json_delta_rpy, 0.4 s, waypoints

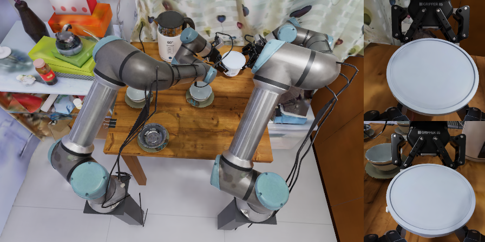R 713 -284 87, -13 68 -72, 98 19 0, 75. L 697 -203 82, 13 -68 -72, -98 -20 0, 75. Camera -198 -11 981, 51 2 -86, 5 -100 1

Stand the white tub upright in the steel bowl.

{"right": {"position": {"x": -56.6, "y": 50.4, "z": 57.0}, "rotation": {"roll": 0.3, "pitch": 0.1, "yaw": 0.0}, "grip": 0.85}, "left": {"position": {"x": -55.2, "y": 50.5, "z": 60.3}, "rotation": {"roll": -0.2, "pitch": 0.0, "yaw": 0.1}}}
